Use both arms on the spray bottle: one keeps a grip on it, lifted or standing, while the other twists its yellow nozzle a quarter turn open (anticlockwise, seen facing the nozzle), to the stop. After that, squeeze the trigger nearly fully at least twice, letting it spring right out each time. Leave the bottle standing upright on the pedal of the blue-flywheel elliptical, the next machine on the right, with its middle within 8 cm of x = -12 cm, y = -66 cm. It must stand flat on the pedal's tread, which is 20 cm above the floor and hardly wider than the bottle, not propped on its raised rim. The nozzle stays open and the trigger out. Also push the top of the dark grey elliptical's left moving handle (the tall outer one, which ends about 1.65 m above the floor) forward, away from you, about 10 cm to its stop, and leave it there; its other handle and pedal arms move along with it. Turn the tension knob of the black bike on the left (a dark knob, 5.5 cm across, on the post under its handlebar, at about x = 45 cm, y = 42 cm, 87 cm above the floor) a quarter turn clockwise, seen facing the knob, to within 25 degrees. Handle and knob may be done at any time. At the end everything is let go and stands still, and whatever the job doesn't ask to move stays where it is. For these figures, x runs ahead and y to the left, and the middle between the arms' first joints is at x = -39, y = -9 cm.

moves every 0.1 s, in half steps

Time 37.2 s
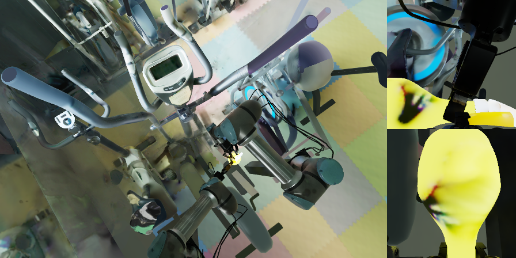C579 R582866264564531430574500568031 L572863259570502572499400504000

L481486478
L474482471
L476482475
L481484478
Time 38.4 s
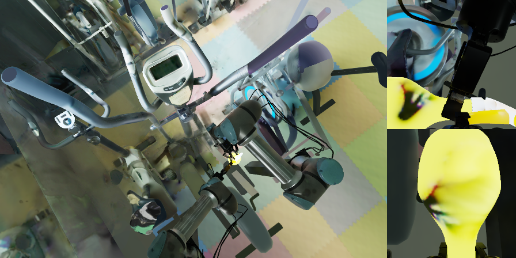C579 R582866264564531430574500568031 L571862257570502572499400504000

L516504515
L512502510
L509502508
L507500504
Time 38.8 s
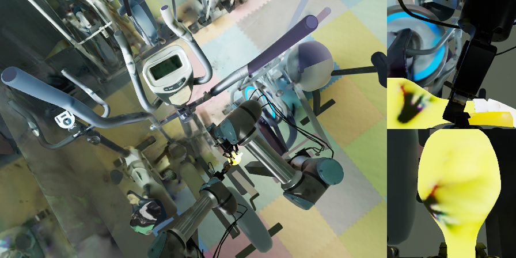C579 R582866264565531430574500568031 L573863259570501572498400504000

L498496496
L489492488
L481486478
L474482471
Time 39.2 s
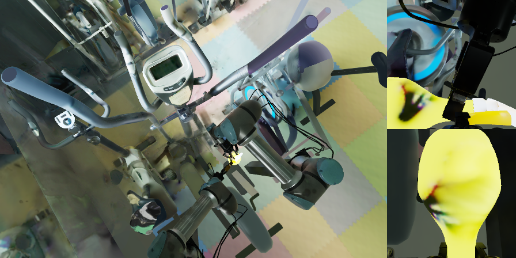C579 R582866264564531430574500568031 L571862257570502572499400504000

L476482475
L481484478
L488488485
L494490491
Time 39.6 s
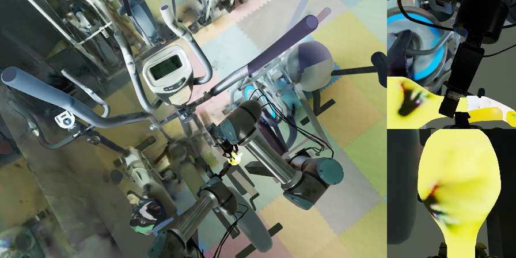C579 R582866264564531430574500567031 L568861255570502572499400504000

L496494495
L501496498
L503496499
L503496499
L503498499
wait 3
L482500483
L465498465
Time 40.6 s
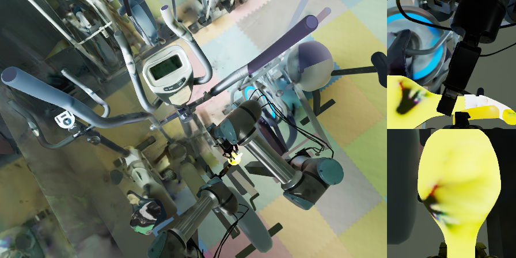C579 R582866264564531430574500567031 L568860254570501572498400503000

L428480453494500508500
L396462443488500514500
R513506513 L366422464475502527500
R525510524500498500490 L347384488465502539500
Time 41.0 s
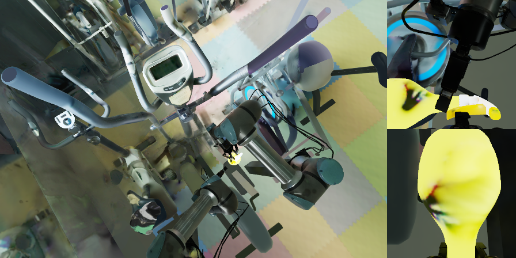C579 R582866264564531430574500567031 L557856248570508571504400508000

R550522548500494500490 L334356508456504548500
R571532566500492500490 L326338519450504553500
R594542586501488498490 L321328523447504554500
R608550601501486498490 L319322524446504556500
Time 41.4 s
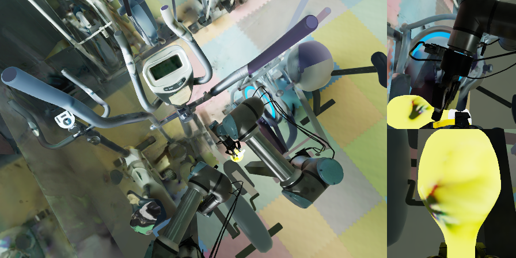C579 R588868270566531431572500569031 L540840251566533567523406524000

R619554610501484498490 L318318521449502552500
R625556616501484498490 L318316518451502552500
R628558618499482497490 L321314513459500547500
R630558619498482499490 L325312511466500544500
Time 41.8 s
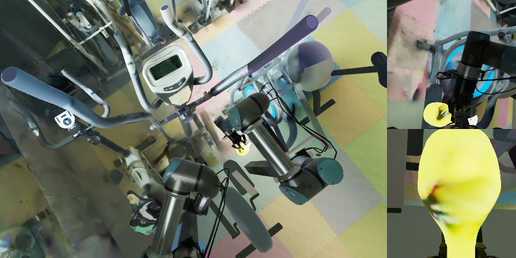C579 R603875285571531437567499574031 L517816256555562556545422543000

R631558620498482499490 L329308509476500539500
R631558620500482500490 L334306508483500537500
R627562616501482498490 L340302507493500532500
R625566612501482498490 L342298506501498527500
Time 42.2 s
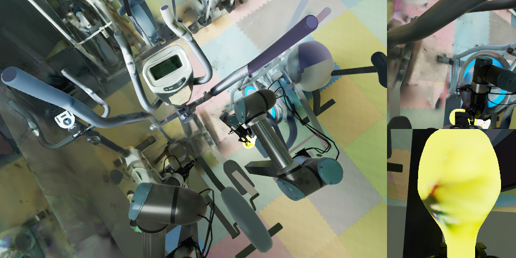C579 R617881298575531442562499579031 L499795258545574551555433549000

R616576601501482498490 L347294507508498524500
R608584591501480498490 L350292506513498523500
R595594575501480498490 L354290507516498523500
R583602562499480497490 L359288507518498524500
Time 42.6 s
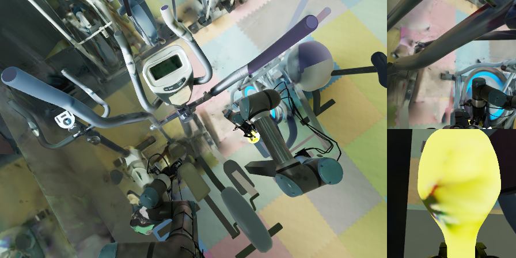C579 R631891311580530449554498584031 L479767260536576555562437546000

R571606549501480496490 L363284508517498525500
R563610539501480496490 L366280510517498528500
R556612532502480497490 L374276510518498531500
R552612527502480497490 L379274509517498533500
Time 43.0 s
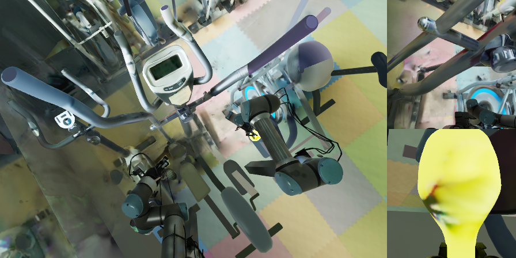C579 R639904317585529456547497588031 L463741262527575560569441542000

R547606524501480498490 L386270509517498535500
R543600521501482498490 L392266508516498537500
R537582517501484498490 L395264507517498540500
R530568513501488498490 L397262506517498540500
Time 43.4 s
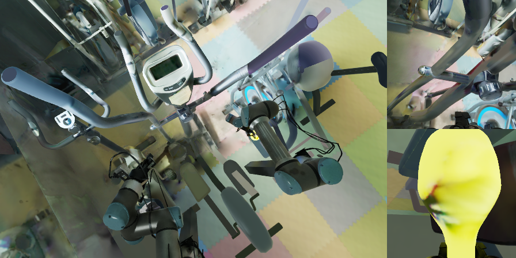C579 R644916320588529463540496592031 L450713263515574566577450539000

R522546507501492498490 L400262510516498542500
R514530504 L401262511516498542500
R509516501 L402262517513498542500
R506510499 L402262521511498541500
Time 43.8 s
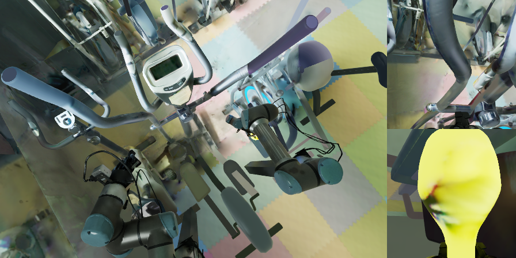C579 R646920321589529465538495593031 L438685265502571571585461536000

R504504498 L402262529508496539500
R504504498 L402264536505496539500
R504502498 L404266544503496538500
L405268550499494538500
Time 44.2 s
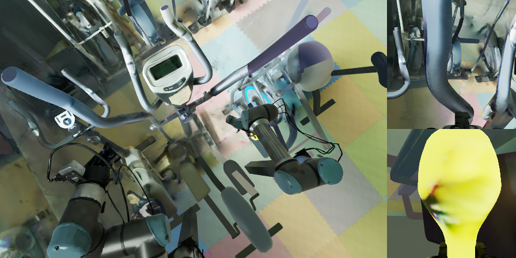C579 R646921321589528465537495593031 L427656270490568573590474536000

L406270555497494537500
L406272558495494537500
L412286557496494536500
L417300553495494533500
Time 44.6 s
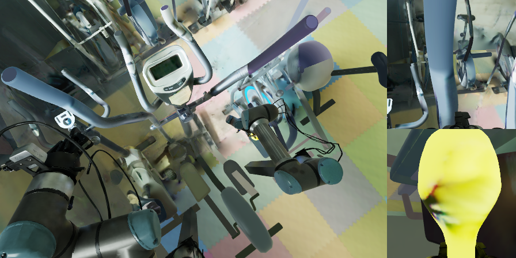C579 R646921321589528465537495593031 L416628277478566572591489539000

L430336545497494527500
L442368536496496521500
L460412524497496515500
L476448515497498508500
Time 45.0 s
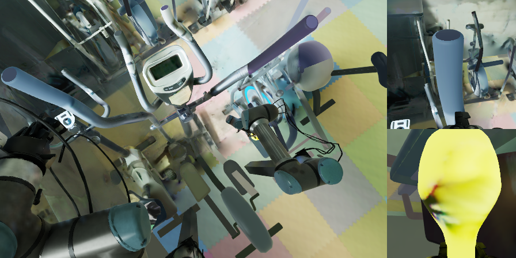C579 R646921320589528465537495593031 L409611282470564570591498541000

L484474509
L492488504
L493496503
L494500501
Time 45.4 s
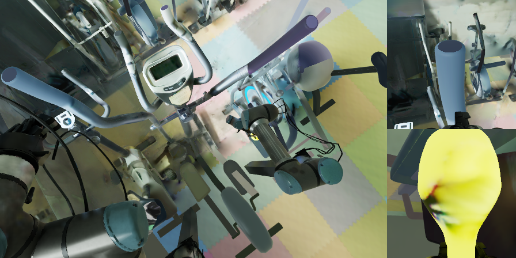C579 R646921320589528465537495593031 L408609282469564570591499541000

L496502499
hold
hold
hold
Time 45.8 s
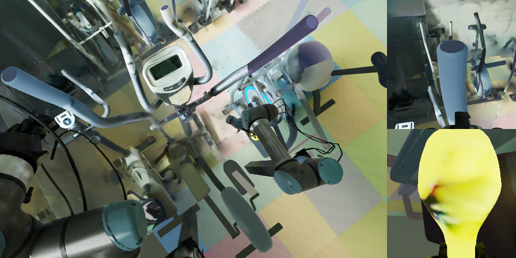C579 R646921320589528465537495593031 L407609282469565570591500541000

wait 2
R503508502
R508514506
R513526509499500502490
R522534507
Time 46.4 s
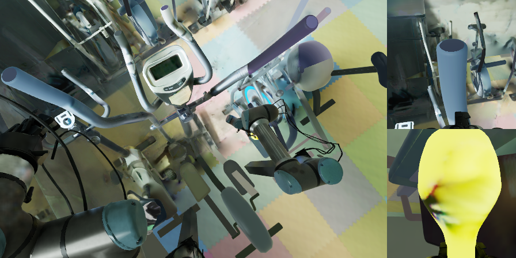C579 R647922322589529465537495593031 L407609283469565570591500541000

R520538506
R518540505
R513536502
R508532498
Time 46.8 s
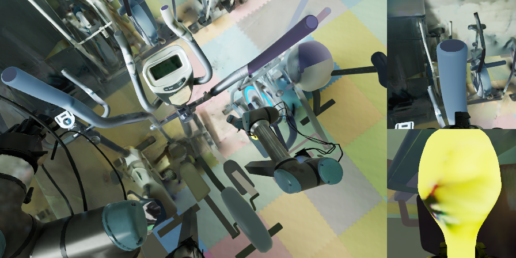C579 R649926323589529465537496593031 L407609282469565570591499541000

R507526497
R505520496
R502514497
R502512497
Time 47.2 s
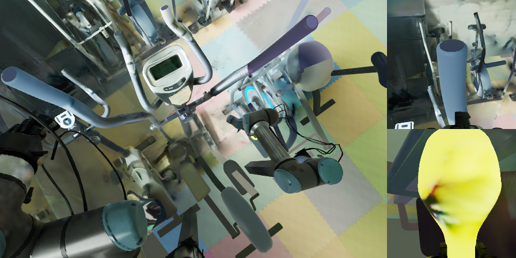C579 R649929323589529465537496593031 L407609282469565570591499541000

R502508497
R502506497
R503504495
R503504495
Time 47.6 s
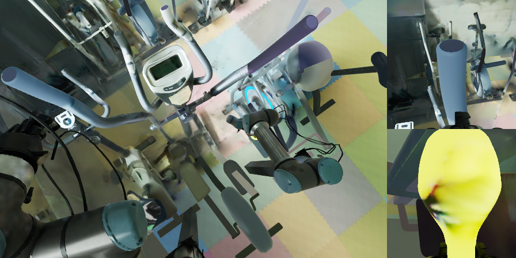C579 R649929323589529465537496593031 L408609282469565570591499541000

R503502495
hold
hold
hold
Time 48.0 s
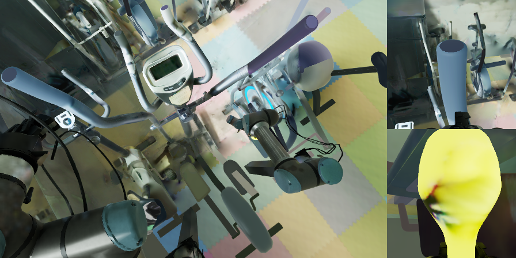C579 R649930322589529465538496593031 L408609282469565570591499541000

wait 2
R500502500
hold
R499502502499500502521
R499502502500500500521
R499502502500500500521
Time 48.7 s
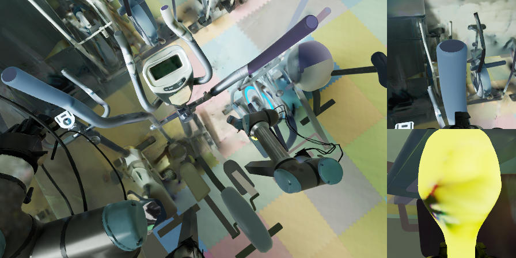C579 R649930322589529465537496593031 L408609282469565570591499541000

R499502502500500500521
R500500500500500500520
R498500499500500500505
hold
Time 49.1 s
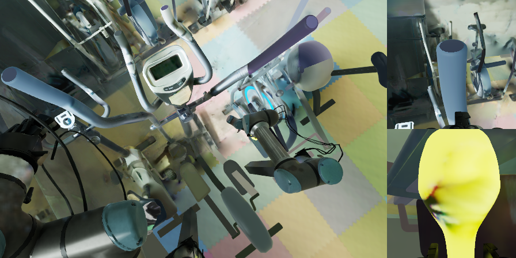C579 R649930322589529465537496593052 L408609282469565570591499541000

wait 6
R488496507
R475492512
R452484521
R431476531
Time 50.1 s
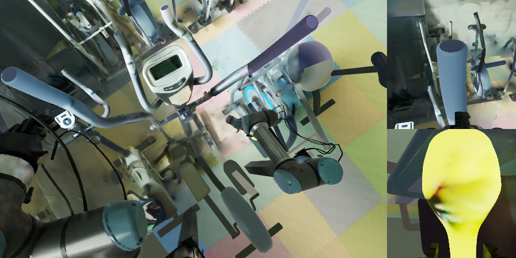C579 R647929323589529465537497593052 L408609282469565570591499541000

R407464535
R393456535
R388450531
R391448526
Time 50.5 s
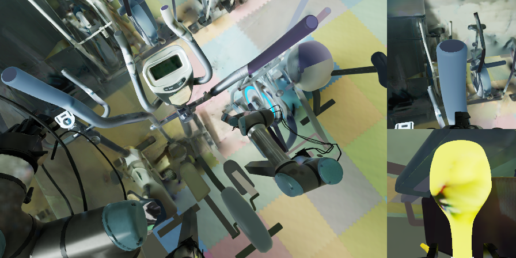C579 R635925326589529465537497593052 L408609282469565570591499541000

R407454520
R424462517
R448474513
R467484510
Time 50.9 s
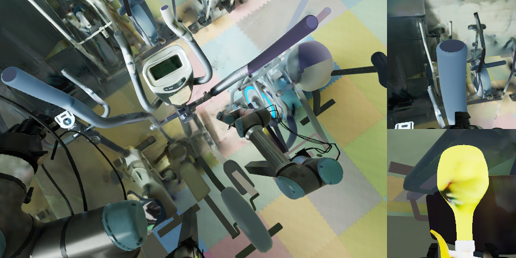C579 R626920328589529465537497593052 L408609282469565570591499541000

R481490507
R491494506
R494496506
R497498505
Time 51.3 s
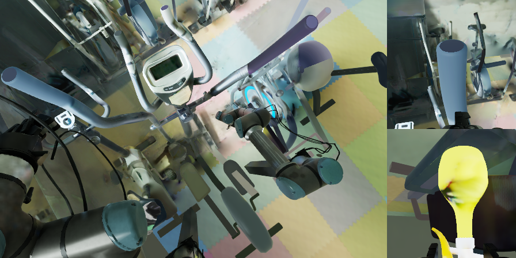C579 R624919328589529465537497593052 L408609282469565570591499541000

R498498503
hold
hold
hold
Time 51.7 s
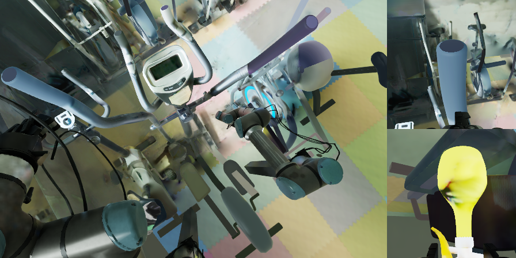C579 R624919329589529465537496593052 L407609282469565570591499541000

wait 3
L492502512
L485502523
L474502543
L465500556
L463500559
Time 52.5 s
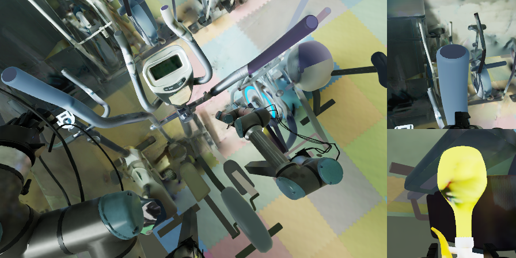C579 R624919329589529465537496593052 L405609287469565570591499541000

L464502558
L471502548
L476502539
L483500529
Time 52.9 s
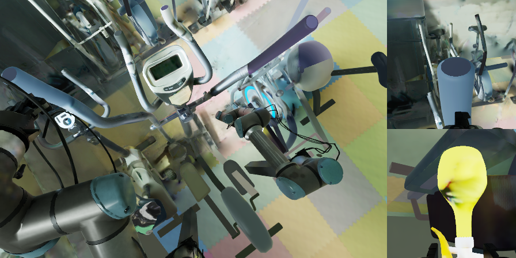C579 R624919329589529465537496593052 L401609293469565570591499541000

L486500522
L488500518
L489500517
L490500515
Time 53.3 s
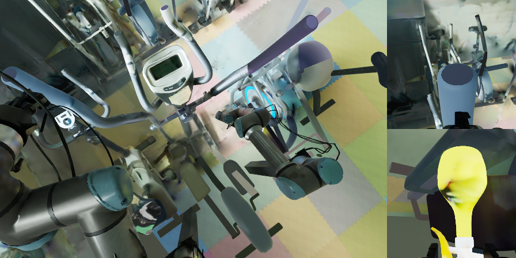C579 R624919329589529465537496593052 L400610296469565570591499541000

L490500515
L488500518
L487502520
L483502525
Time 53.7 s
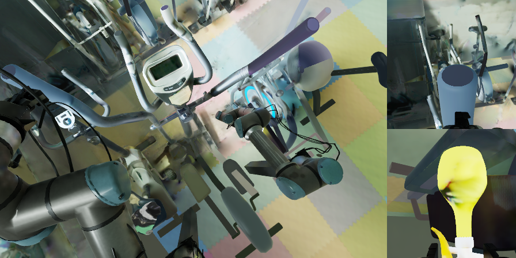C579 R624919329589529465537496593052 L399610297469565570591499541000

L481504528
L478504536
L475506541
L472506546
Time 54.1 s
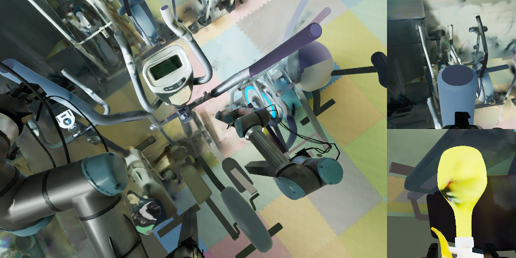C579 R624919329589529465537496593052 L397610301469565570591499541000

L471508548
L470508549
L470508549
L470510549
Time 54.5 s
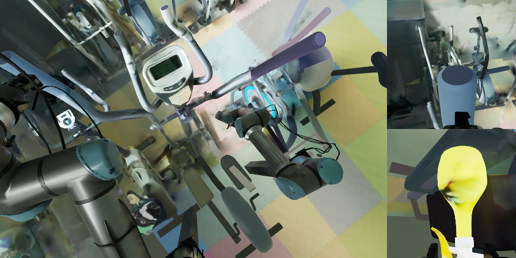C579 R624919329589529465537496593052 L393611307469565570591499541000

L470510549
L470512549
L470512549
L472512546
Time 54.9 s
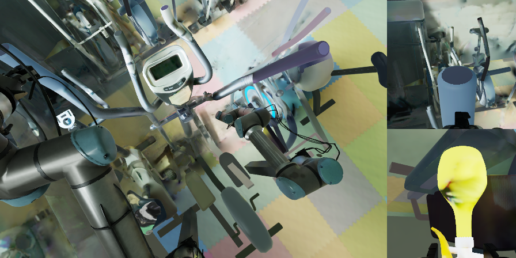C579 R624919329589529465537496593052 L390612313469565570591499541000

L475512541
L483508529
L488506518
L493504510
